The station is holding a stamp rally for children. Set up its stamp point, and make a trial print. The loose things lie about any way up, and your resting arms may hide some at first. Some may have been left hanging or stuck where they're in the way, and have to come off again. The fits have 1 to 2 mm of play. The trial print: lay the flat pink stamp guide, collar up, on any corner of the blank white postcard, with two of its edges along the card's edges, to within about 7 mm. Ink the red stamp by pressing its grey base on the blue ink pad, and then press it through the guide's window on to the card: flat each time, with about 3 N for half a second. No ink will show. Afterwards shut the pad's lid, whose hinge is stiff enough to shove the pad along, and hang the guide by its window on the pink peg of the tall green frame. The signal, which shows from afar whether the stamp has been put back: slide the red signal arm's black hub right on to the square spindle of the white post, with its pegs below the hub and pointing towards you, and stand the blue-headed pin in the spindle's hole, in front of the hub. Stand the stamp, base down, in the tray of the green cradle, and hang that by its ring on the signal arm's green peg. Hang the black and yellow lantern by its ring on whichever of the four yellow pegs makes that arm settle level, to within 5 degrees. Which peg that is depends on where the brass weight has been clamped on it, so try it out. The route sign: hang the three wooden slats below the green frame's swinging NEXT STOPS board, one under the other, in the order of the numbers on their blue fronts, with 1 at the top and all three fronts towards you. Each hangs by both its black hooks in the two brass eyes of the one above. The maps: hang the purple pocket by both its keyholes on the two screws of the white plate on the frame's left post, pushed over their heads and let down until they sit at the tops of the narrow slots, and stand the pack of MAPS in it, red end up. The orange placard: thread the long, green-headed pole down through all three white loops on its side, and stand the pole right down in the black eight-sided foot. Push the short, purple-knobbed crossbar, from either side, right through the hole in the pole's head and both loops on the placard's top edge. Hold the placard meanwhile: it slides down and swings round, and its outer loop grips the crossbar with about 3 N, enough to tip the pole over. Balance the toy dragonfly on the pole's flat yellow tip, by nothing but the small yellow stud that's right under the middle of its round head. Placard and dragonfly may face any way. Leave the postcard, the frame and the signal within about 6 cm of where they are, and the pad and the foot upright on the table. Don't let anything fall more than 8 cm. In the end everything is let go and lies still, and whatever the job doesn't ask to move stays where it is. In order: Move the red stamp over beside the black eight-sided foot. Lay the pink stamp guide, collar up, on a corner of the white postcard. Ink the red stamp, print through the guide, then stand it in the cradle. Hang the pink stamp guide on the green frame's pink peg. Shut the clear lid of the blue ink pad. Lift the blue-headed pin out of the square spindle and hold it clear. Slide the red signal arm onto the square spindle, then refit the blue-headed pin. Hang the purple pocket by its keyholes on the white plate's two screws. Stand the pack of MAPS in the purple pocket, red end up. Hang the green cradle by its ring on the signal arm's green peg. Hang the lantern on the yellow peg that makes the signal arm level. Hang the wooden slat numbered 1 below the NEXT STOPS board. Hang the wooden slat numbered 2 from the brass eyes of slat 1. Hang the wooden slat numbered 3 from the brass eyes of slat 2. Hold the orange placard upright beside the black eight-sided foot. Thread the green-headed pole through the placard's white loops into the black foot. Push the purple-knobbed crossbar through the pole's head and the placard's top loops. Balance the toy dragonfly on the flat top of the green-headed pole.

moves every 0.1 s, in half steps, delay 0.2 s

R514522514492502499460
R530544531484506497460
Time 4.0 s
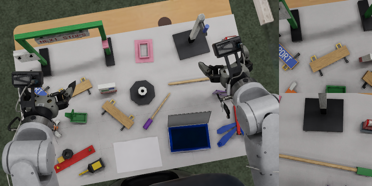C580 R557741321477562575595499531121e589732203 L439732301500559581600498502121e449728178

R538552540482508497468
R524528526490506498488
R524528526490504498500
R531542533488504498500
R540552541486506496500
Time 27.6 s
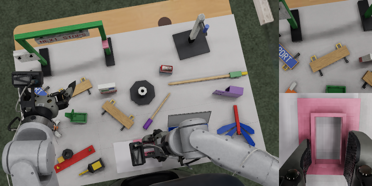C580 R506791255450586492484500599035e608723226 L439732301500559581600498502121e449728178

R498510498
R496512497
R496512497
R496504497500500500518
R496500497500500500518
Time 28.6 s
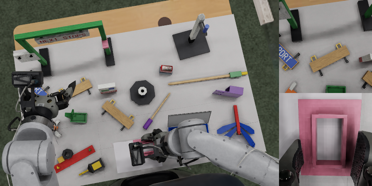C580 R506794255451587492484500599051e607724225 L439732301500559581600498502121e449728178

hold
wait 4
R504492501
R510484502
R518474503
R524468504
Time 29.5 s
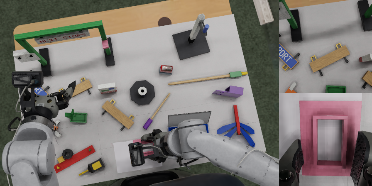C580 R506793254450586492484500599051e607723225 L439732301500559581600498502121e449728178

R527458506502500500515
R531452507502500500515
R523470506500500500509
R512490504
R504500501
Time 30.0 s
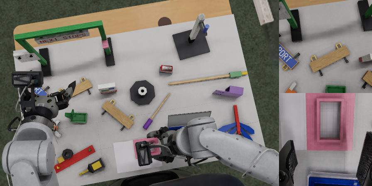C580 R511784255450586492484500599065e613720226 L439732301500559581600498502121e449728178

hold
hold
R508462524499504504510
R515424547499508508510
R524412577502510511506
R529422584502512511500
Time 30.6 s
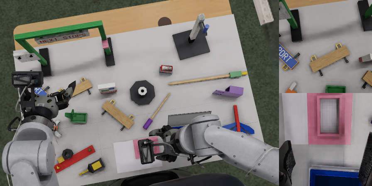C580 R512778257448585491486502599072e615719226 L439732301500559581600498502121e449728178

R532446582503512509500
R529466575503510507500
R529476571501508506500
R517484543501506504500
R519494548501506504500
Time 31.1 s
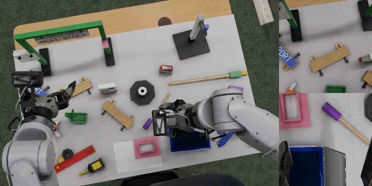C580 R518763275440580496494501600075e620713231 L439732301500559581600498502121e449728178

R519498558499506506500
R526500577501510506500
R515498547501506504500
R511506544499506504500
R513514559499506506500
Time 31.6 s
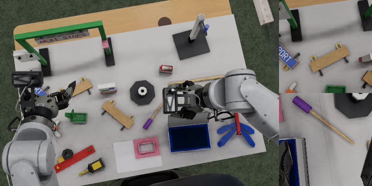C580 R523762289437577500500500600075e620711234 L439732301500559581600498502121e449728178

R519518574499508506500e489492529
R509508546499506504500e498486524
R509516544502504502500
R511526556501504506500
R511530560499508506500
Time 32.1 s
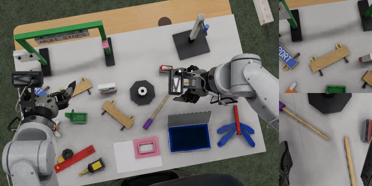C580 R526765302433574502504500600075e618710239 L439732301500559581600498502121e449728178

R504516541499506504500e490490527
R499514532499504504500e494484527
R507518533
R507520532
R498514524500502502500
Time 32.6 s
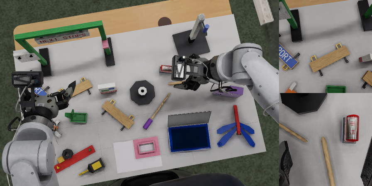C580 R528771313430572505508501600075e614709244 L439732301500559581600498502121e449728178

R497510520e495488519
R497508516500502502500e501482520
R504508515
R506508515
R502508512500502502500
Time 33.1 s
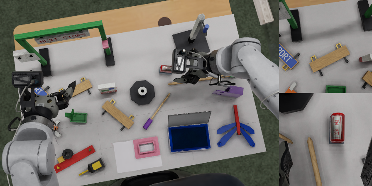C580 R528774317430571506509501600075e612708248 L439732301500559581600498502121e449728178

R498506512e497486516
R499506508e501482516
R503502505
R504500503
hold
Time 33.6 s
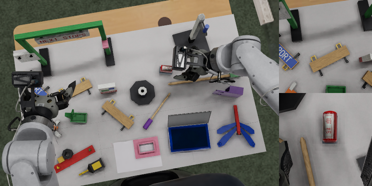C580 R528776320429570506510501599075e611706251 L439732301500559581600498502121e449728178

hold
hold
R498514502500500502468
R494530501500500502468
R490538498500500502480
R488538496499500504500
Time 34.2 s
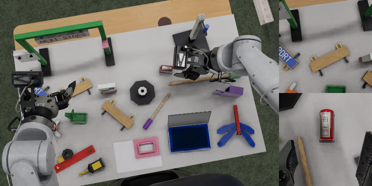C580 R529777321429570507511501599055e610706251 L439732301500559581600498502121e449728178

R484534497e481498515
R480528497e483494518
R480516499
R482512501
R484510499
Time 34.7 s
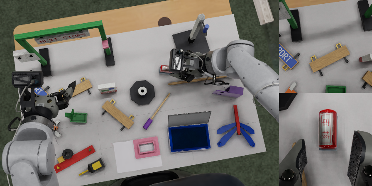C580 R526785321428569507511501599044e606707253 L439732301500559581600498502121e449728178

R486510500
R488508500e492492513
R488508500e492490515
R492510501
R492506501
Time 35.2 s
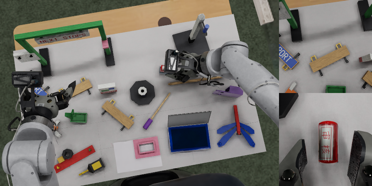C580 R522788321427568507511501599044e603707255 L439732301500559581600498502121e449728178

R494502499
hold
hold
hold
R498500500500500500460
R500500500500500500460
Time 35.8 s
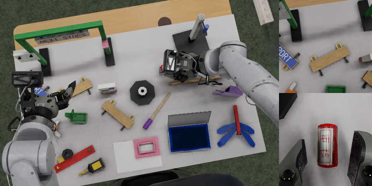C580 R522788321428569507511501599044e602706256 L439732301500559581600498502121e449728178

R500500500500500500470
R500500500500500500481
R500500500500500500481
R500500500500500500481
R500492500
R500482500
R502464502
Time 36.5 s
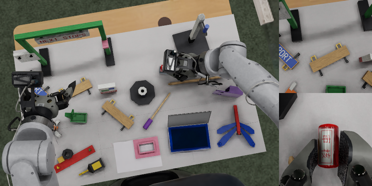C580 R521788321428569507511501599020e603706256 L439732301500559581600498502121e449728178

R503450505
R506426489502498500490
R511408469502496500490
R515404454502494500490e574452481
R519408446502494498490e570450479
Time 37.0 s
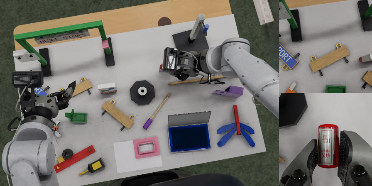C580 R521776319428569506510502600020e610703255 L439732301500559581600498502121e449728178

R523422433501492496490
R524432423500492498490
R524454425502494498490
R521474428502494498490
R519484430498494498490
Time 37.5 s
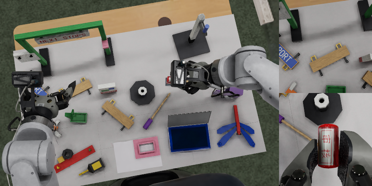C580 R524756303428569502504501600020e625692248 L439732301500559581600498502121e449728178

R519498430498494498490
R519510428
R519516428498494500490
R519526432498494500490
R518538436498496498490
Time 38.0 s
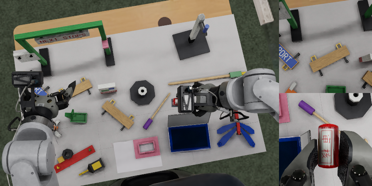C580 R528754286428570499499500600020e634687240 L439732301500559581600498502121e449728178

R516542436498496498490
R513548443498494498490
R512554449
R511554455498496500490
R507536469
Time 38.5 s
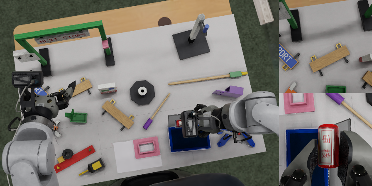C580 R531763272429570496494500600020e637686234 L439732301500559581600498502121e449728178

R505530481
R503530484
R505532483498498500490e496518489
R503526484e495518491
R500520488
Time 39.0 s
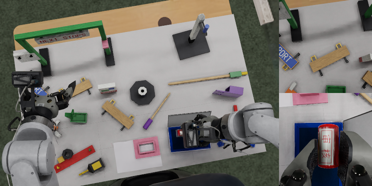C580 R533772266429570495492500600020e637688233 L439732301500559581600498502121e449728178

R502516490
R501514492
R501514492500498500490
R501514492
R501514492
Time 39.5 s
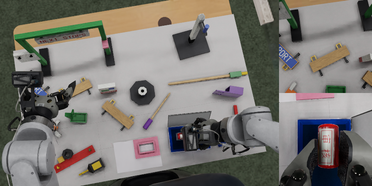C580 R534777264429571494491500600020e637690232 L439732301500559581600498502121e449728178

R499508492
R499502496
hold
hold
R501500496
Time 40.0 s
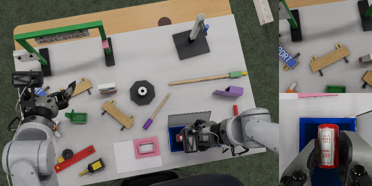C580 R534779262430571493491500600020e636691232 L439732301500559581600498502121e449728178

R501500492
R501512494
R503520496
R500518498
R498514498
R500514498
R500516498
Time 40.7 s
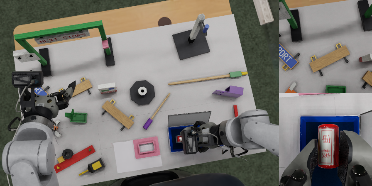C580 R534782262429571493490500600020e636693232 L439732301500559581600498502121e449728178

R500514500
R500510500
R500508498
R500508498
R500510498
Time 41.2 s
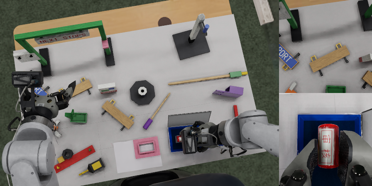C580 R534784262429571493491500600020e635694232 L439732301500559581600498502121e449728178

R502508498
R505508497
R505508497
R505508497
R507508497
R507506497
R507506497
R505506497
R505506497
R507506497
R507506497
R505506497
R505506497
R507506497
R507506497
R505506497
R505506497
R504496499
R502486498
R502470498
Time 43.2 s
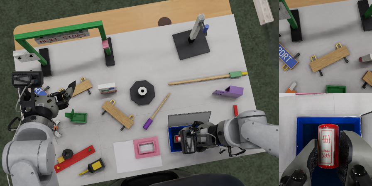C580 R533785262429570493491500600020e634695232 L439732301500559581600498502121e449728178

R502454502
R472470500496498501490
R442492493491498505490
R429496491491496507490
R429500489491496507490
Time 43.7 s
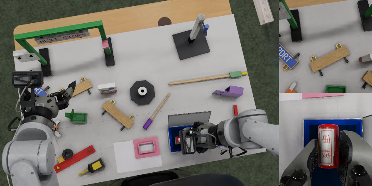C580 R531780260430571491490503599020e635694232 L439732301500559581600498502121e449728178

R429500491491498507490
R433500489491498505490
R456496495495498503490
R464494496497498506490
R466498497495498503490
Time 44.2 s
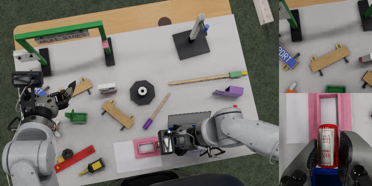C580 R516782257428568484488511599020e626703237 L439732301500559581600498502121e449728178

R466498495495498503490
R470496497497498504490e482520499
R476496498497498504490e484518497
R478494499
R482496499497500504490
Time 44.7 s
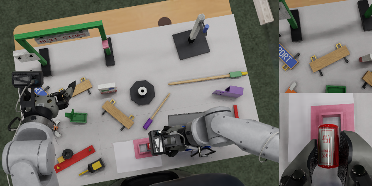C580 R509782256428566480486514598020e621707238 L439732301500559581600498502121e449728178

R482496499
R484496501498500502490
R484494499
R489494502
R494494501
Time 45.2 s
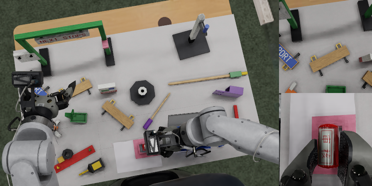C580 R505783255427565479485516598020e619710239 L439732301500559581600498502121e449728178

R497494504
R497494504
R497494504
R497494504
R498496502
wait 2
R498498502498500502490
hold
R498508502
R498514500
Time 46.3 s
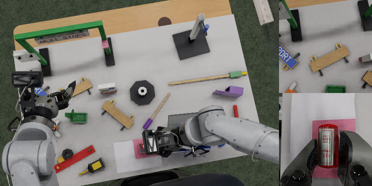C580 R504782255426564478485517598020e618710239 L439732301500559581600498502121e449728178

R500514498
R501510496
R501508496
R501508496
R502506498
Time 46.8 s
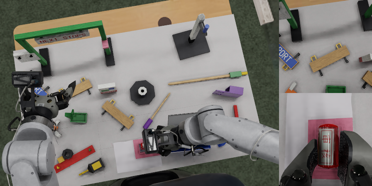C580 R504784256426564479486516598020e617711239 L439732301500559581600498502121e449728178

R506502503
R502504500509500497490
R500506498519500493490
R500506486522498491490
R501506484519498493490
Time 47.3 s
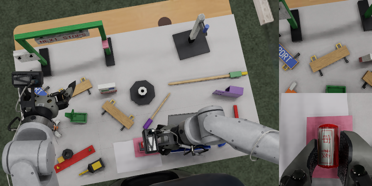C580 R504785257427566482486511598020e617711239 L439732301500559581600498502121e449728178

R500508486511498496490
R500510488
R501508494
R501504496
R501504496
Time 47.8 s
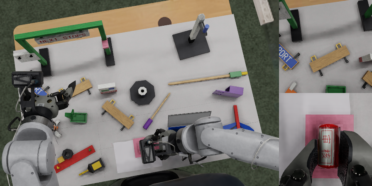C580 R504786255430571490485500599020e618711237 L439732301500559581600498502121e449728178

R501502496
R501502496
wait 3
R500504502
R500508502
R500508502
R500508500
R500506500
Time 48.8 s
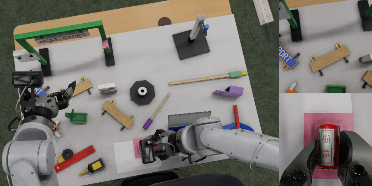C580 R504788255430571489485501599020e617711237 L439732301500559581600498502121e449728178

R500508500
R500506500
R502506498
R504506499
R504506499
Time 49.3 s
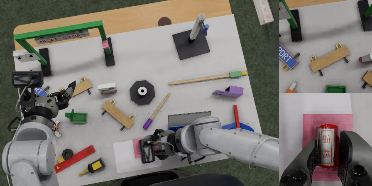C580 R503788255430570489485500599020e617712237 L439732301500559581600498502121e449728178

R504506499
R504506499
R504504499
R504504499
R504504499
R504504499
R504504499
R502504498
R502504498
R504504499
R504504499
R502504498
R502504498
R502496500
R500490500
R500484500
R499482504
R497480506
R497478508
R497470506
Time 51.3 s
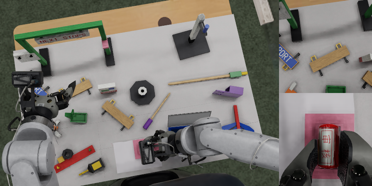C580 R504787254431571489485501599020e618711237 L439732301500559581600498502121e449728178

R497464508
R486468512499502504490
R475476518499504504490
R455472527497508506490
R440462535495508505490
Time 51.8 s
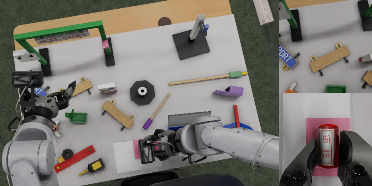C580 R503782255431571489486502599020e618711238 L439732301500559581600498502121e449728178

R455468527497506506490
R451476529499506506490
R440484531495506503490
R427476539495508505490
R427478541497508506490
